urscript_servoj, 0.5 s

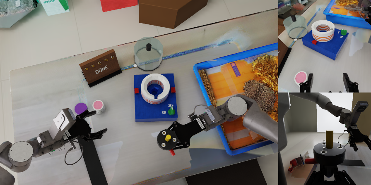R joints 26 64 -63 -93 61 -32 68, 272 -97 165, -15 99 1, 99 15 0, 20. L joints -76 64 107 -102 -61 -3 -30, 412 91 136, 21 -86 -47, -97 -25 2, 67. Camera 160 26 985, 34 -11 -93, -31 -95 0
servoj([0.4557, 1.1161, -1.0982, -1.6147, 1.0629, -0.5611, 1.1833]) # right
rq_move(183) # right
servoj([-1.3275, 1.1250, 1.8655, -1.7847, -1.0683, -0.0555, -0.5234]) # left
rq_move(10) # left

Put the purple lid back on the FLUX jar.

rq_move(255) # right
servoj([-1.2635, 1.0608, 1.8026, -1.6768, -1.1011, 0.0912, -0.3771]) # left
rq_move(8) # left
